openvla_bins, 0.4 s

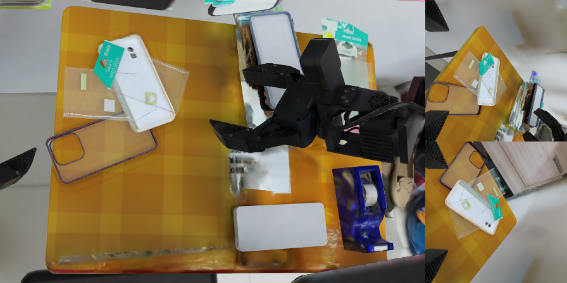R 12 -65 849, -83 -19 53, 48 -73 49, 103. L -265 -32 742, 43 -32 84, 60 80 0, 103. Camera 903, 27 -20 -94

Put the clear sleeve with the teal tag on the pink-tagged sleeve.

90 114 138 137 113 98 255 128 128 128 128 128 128 255
